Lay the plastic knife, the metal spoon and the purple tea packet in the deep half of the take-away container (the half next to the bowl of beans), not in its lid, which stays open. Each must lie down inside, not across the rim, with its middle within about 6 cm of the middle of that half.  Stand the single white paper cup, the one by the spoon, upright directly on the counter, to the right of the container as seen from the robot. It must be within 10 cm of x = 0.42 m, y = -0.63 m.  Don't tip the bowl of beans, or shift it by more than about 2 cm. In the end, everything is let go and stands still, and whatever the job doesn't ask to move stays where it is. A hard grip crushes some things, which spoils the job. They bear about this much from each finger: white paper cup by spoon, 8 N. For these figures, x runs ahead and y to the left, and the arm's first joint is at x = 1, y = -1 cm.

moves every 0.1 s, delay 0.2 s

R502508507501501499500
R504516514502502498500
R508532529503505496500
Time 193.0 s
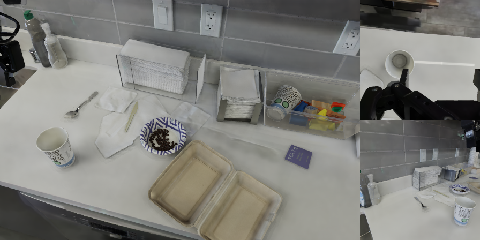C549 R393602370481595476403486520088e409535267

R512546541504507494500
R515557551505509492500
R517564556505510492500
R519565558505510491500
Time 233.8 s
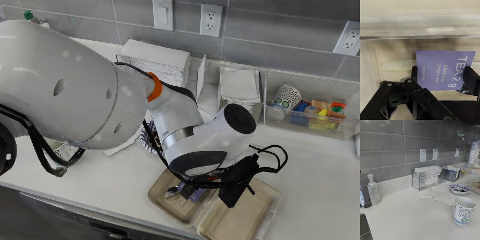C549 R508679347480598510439496421066e441541293

R514503513505501498516
R514503513505501498510
R515502513504501498500
R515502513504501498500
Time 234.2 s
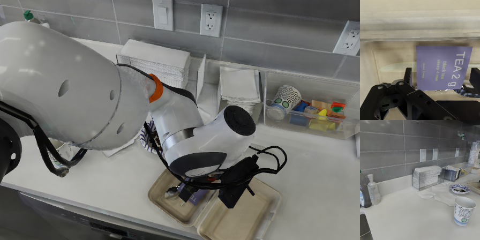C549 R508680347480598510439496421081e441542293

R513502511504500498500
R510501508
R506501504
R504500501
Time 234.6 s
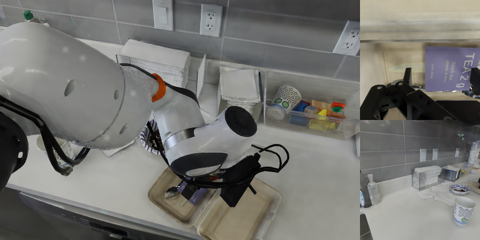C549 R510681349482597513438499421082e442542294

hold
hold
hold
R498499500
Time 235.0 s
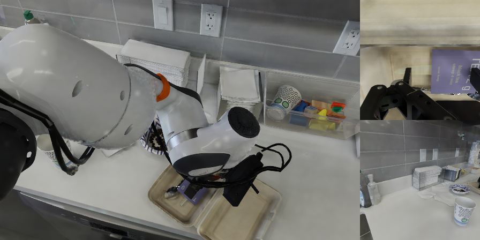C549 R512681350482597514439500421082e444543295

R498499500
R498499499
R498499499
R498499499
R498499499
R498499499
R498499499
R498499499
R498499499
R498499499
R498488499
R498478499
R498454499
R497435498
R483425501495501495507
R469423502490500489507
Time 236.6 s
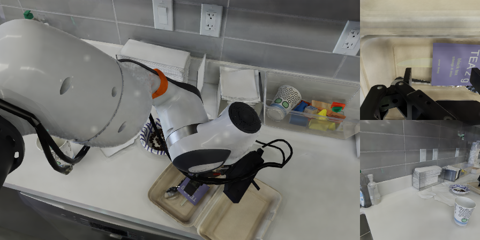C549 R512676351482597515439501421082e440541292

R444444508484500482506
R424464512481499477500
R413482513479499474500
R414491512480499471500
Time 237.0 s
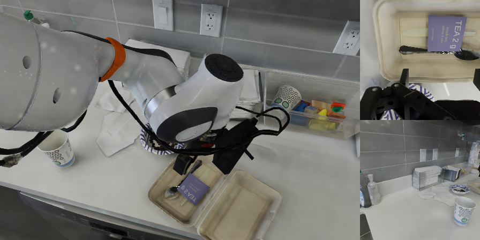C549 R504656355492599507440501420089e425536285

R420493512482499470500
R425492512482499469500
R427490512482500470500
R429488515482500469500
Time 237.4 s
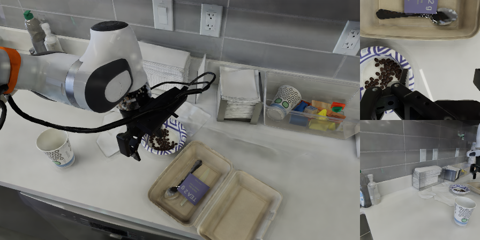C549 R475653360518597486442499418089e408534279

R430486519482499469500
R431485525482499470500
R429487533483499471500
R428491539483500473500
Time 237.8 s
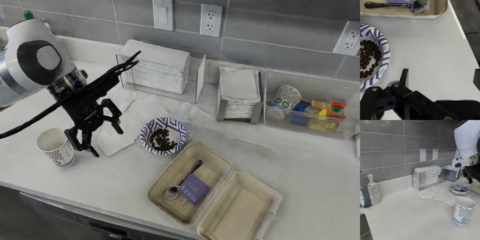C549 R450651361547582468444500417089e402535282

R426496543483500475500
R424502545483501476500
R424510545485502479500
R424516544487503481500
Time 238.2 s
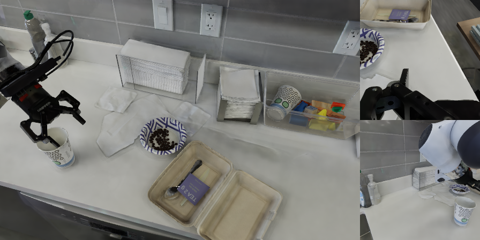C549 R426644366571557458448501415089e410540301

R433520540491504486500
R442520536494504489500
R458515530498504493500
R470510525500503494500
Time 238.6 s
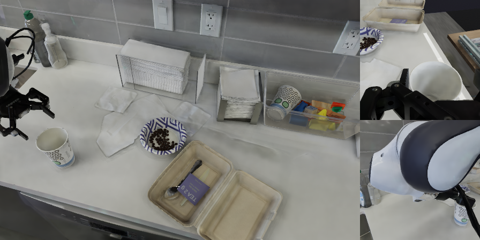C549 R403646373579539452449498414089e411556329

R484505520502503495500
R493502516502502496500
R499501513503501496500
R501501511503501496500
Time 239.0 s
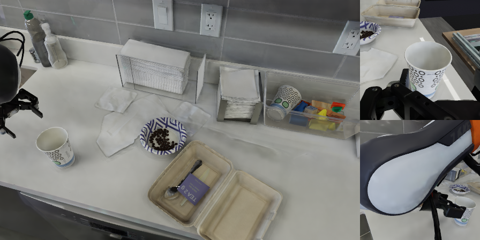C549 R394649377579536450448496415089e405566338

R502501510503501496500
R502502510502500496500
R501502508502500496500
R499503505501500497500
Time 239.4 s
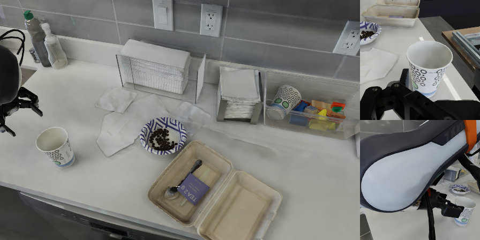C549 R394649378578536449446497416089e405567339

R499502503
hold
hold
hold
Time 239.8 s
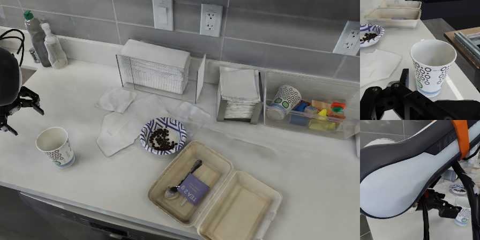C549 R393650380579534449446500416089e404569340

hold
hold
hold
hold
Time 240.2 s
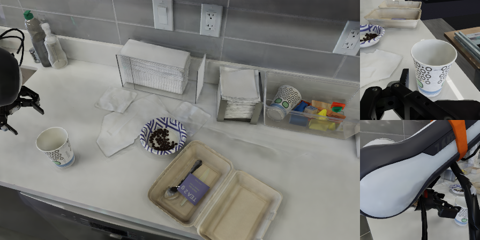C549 R393650380579534449446500416089e403570341

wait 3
R502509498
R503519497
R505537495
R505553494
R507559493
R509558492
R513545489
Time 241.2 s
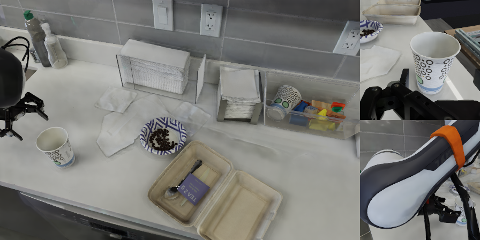C549 R395658379579533449446499416089e404572342

R517533487
R520520485
R523512485503499502500
R523507485503499502500
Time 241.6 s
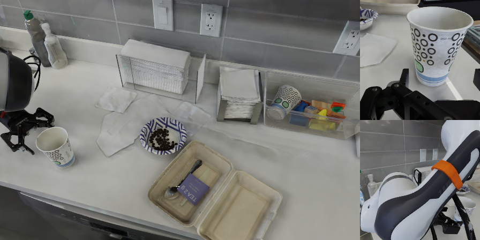C549 R399670376580531448446499416089e406576345

R522502485503499502500
R520500485503498502500
R519500485504498502500
R517500485503498502500
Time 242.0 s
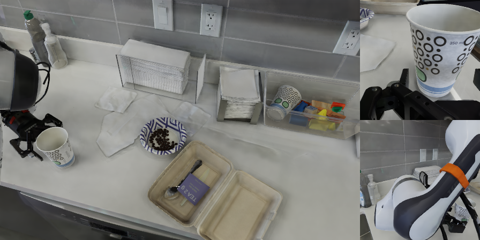C549 R405673373579531447445498417089e409574344

R516500486503498502500
R512501491503498502500
R508501496503498502500
R504501499503498502492
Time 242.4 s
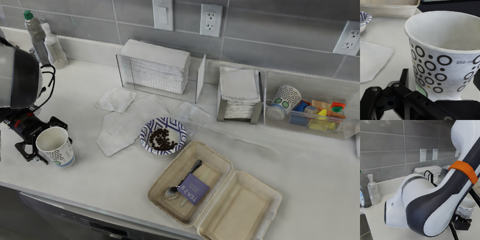C549 R411672369579531447445498417089e412570342

R502502499503498502492
R501502499503498502494
R500503499503498502500
R500503499503498502500
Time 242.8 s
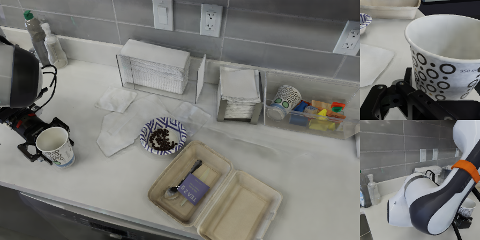C549 R412672368579531448445499416080e413569341

R501501499502499502500
hold
hold
hold
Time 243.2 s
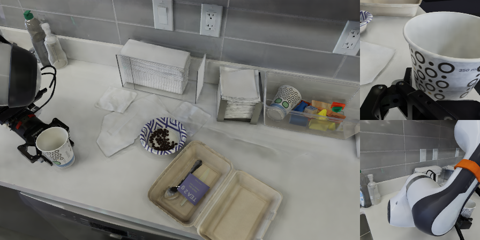C549 R413672368579533449446500416081e413568340

hold
R499494500
R499486500
R499478500
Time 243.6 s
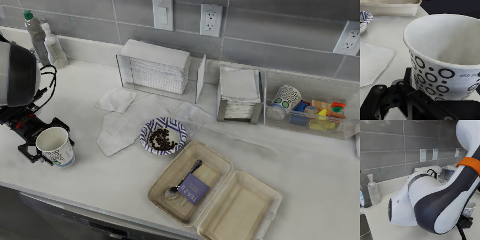C549 R413672368579534450446500416081e414566339

R499471499
R499466498
R499464496
R499461494497502500500
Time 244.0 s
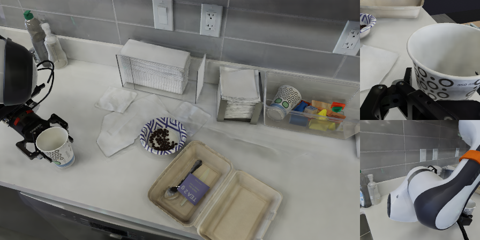C549 R413668370580536451447502415081e413564337

R498459492496502500500
R498460492496502500500
R498463492496502500500
R497474492496503500500
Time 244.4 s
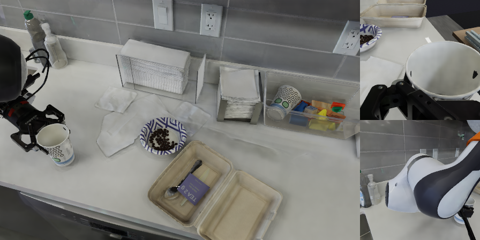C549 R413660370580536452448503415081e413559333

R497483492496503501500
R497491492496503501500
R497494492496503501500
R497495492496503501500
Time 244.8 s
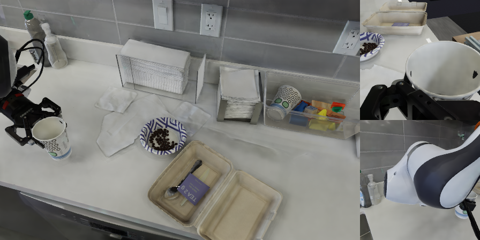C549 R413652370581535453449503414081e412555329

R497495493496503501500
R497494495497502500500
R498495497
R498497500
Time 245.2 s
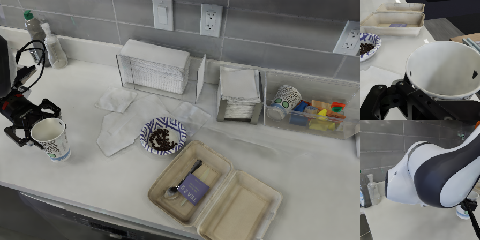C549 R413652369580535451447501415081e412555329

R498498501
R499499502
R499500502
hold
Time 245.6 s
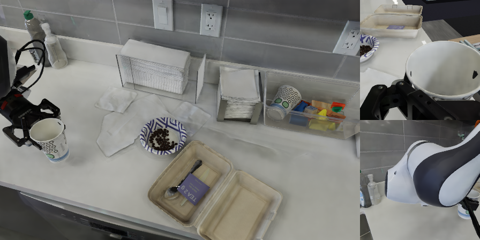C549 R413651368580534450447500415081e412555329

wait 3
R507496498
R514491496
R530483492
R545475488
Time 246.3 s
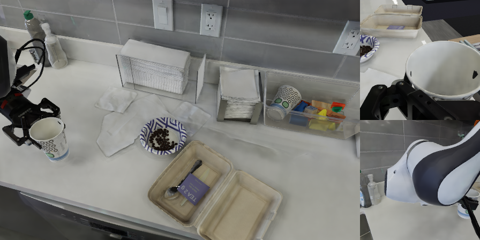C549 R413650368579534450447500415081e412555328

R565472482
R579473478
R589482475503498500500
R595489473503497500500
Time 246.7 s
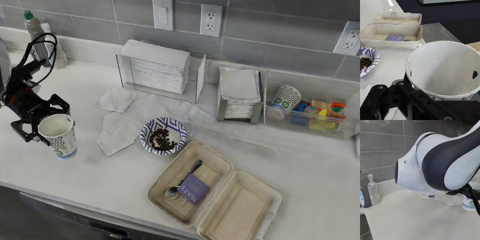C549 R421645366578533447444498417081e414551323

R596495472502496499500
R596498472502496499500
R594500472501496499500
R592501473501496500500
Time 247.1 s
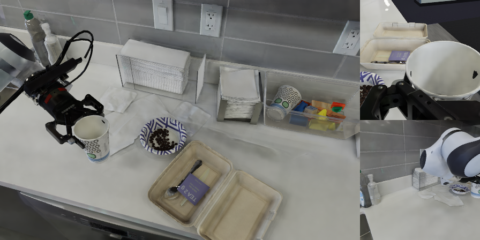C549 R450640359576534445441499419081e417542308

R591501474501496500500
R590501475501496500500
R588501475501496500500
R587502476501496500500
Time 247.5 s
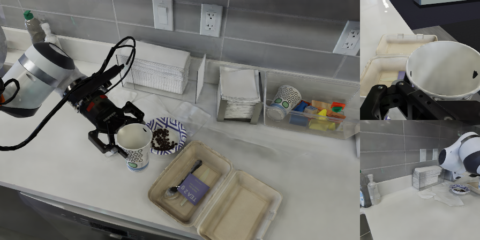C549 R475639353575534444440499420081e418539301

R587503477501496500500
R587504477500496500500
R586505478500496501500
R586506480500496501500
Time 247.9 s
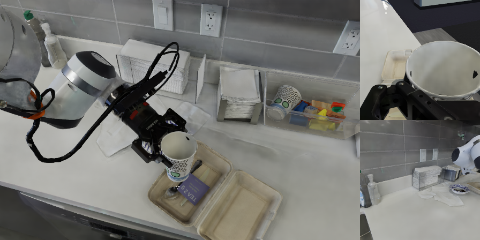C549 R505638344575533443439500420081e423538297

R587508484500497502500
R589510486500497502500
R591513487500497502500
R593514487500497502500
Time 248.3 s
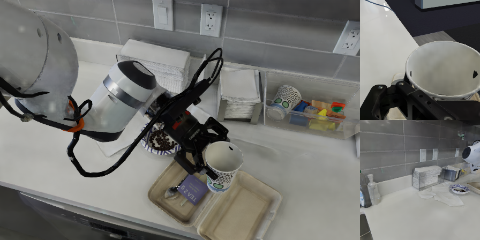C549 R531636336575533443439501421081e429539295

R593515487499497502500
R594516487499498502500
R591516489499498502500
R588517491499497501500
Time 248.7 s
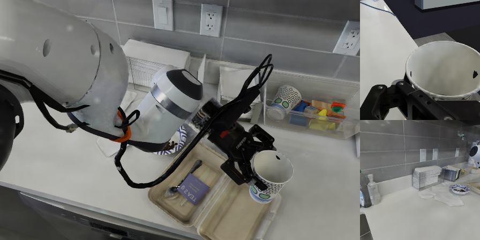C549 R557636329574534442438501421081e440543297

R580521494499497501500
R572526496499496501500
R561537499500496502500
R553545501500496502500
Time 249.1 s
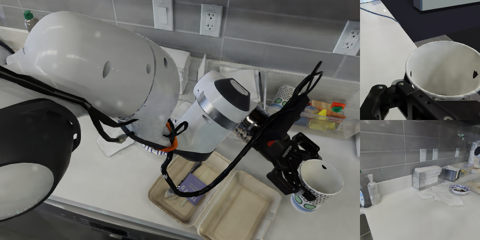C549 R580636323573533441437501423081e452549300

R541553503499496502500
R533558505499496501500
R524555507499496501500
R518549507500496500500
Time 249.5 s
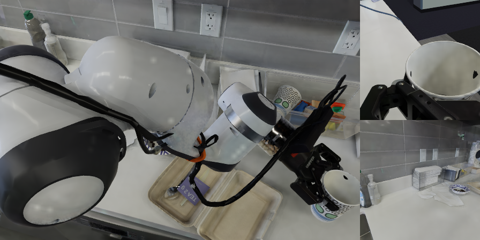C549 R592644321572534440436500423081e461557303

R513543507501496500500
R510539506501495499500
R508535506501495499500
R507533506501496500500
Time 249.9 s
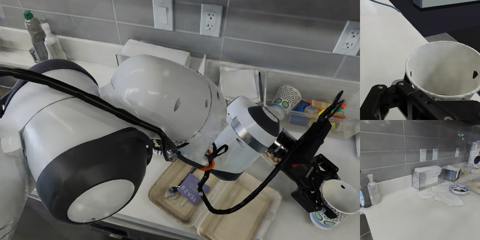C549 R596655321572534440436499423081e467564306

R504527505501496500500
R501521505501496500500
R501517505501496500508
R502515505501496500508
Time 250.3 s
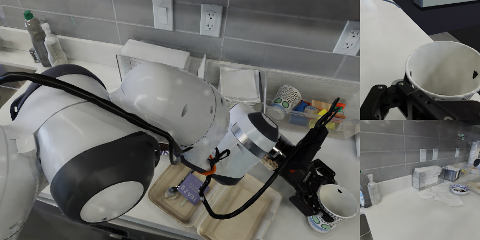C549 R596660321572534440436499423081e469567307

R502515504501496500506
R502515504501496500500
R502515504501496500500
R502515504501496500500
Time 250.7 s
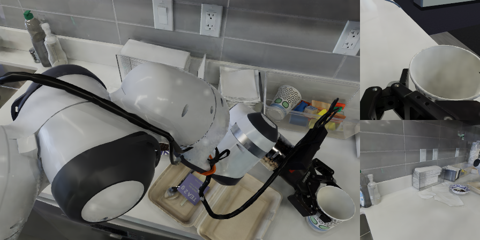C549 R596661321572534440436499423089e469567307

R501514503501496500500
R500511501
R499506500
R498501500
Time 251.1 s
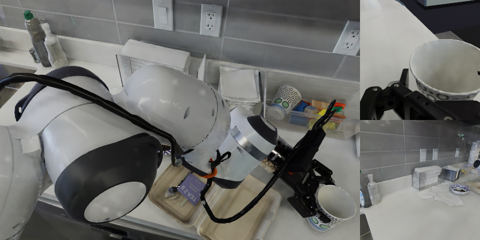C549 R597663322574534442438499421089e469568307

R498498500
R499498500
R499498500
R499498500
R499498499
R499498499
R499498499
R499498500
R499498500
R499498499
hold
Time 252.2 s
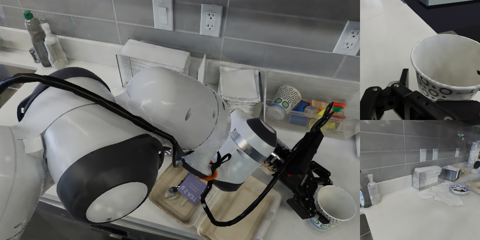C549 R597665322575534443440500420089e470568307

hold
hold
hold
hold
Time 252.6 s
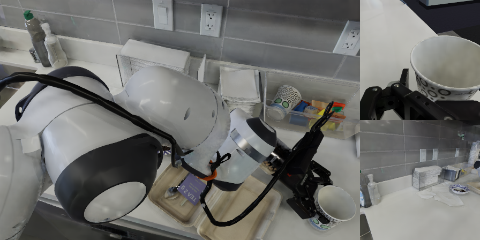C549 R596664322575534443440500420089e469568307

R494501500
R487500500
R482499503
R479497506
R478494510
R477492511
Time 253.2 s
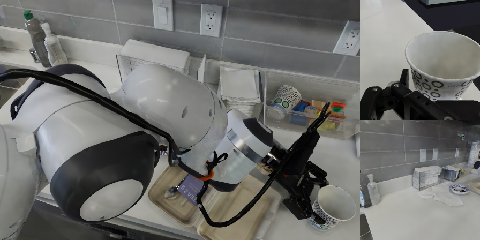C549 R594665322575535444440499420089e468566307

R472484515
R468478518499503499500
R465470519499504499500
R464465519499504500500
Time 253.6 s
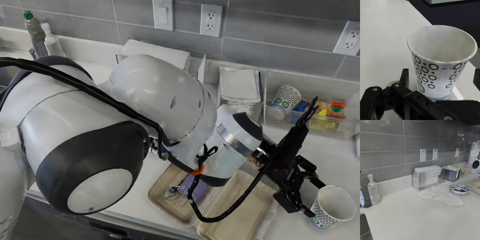C549 R589664326576535446442500419089e465564308

R469469513499504500500
R474475507499504501500
R482485500498504502500
R488493496498504503500
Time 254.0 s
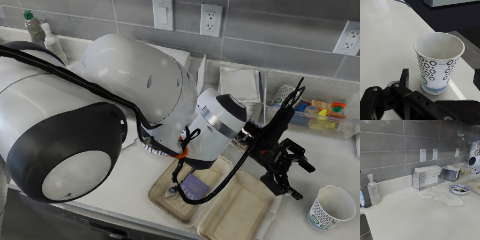C549 R581655334577534446442502418089e459558308

R492498495498504503500
R494499495498504502500
R495499496498504502500
R495499496498504502500
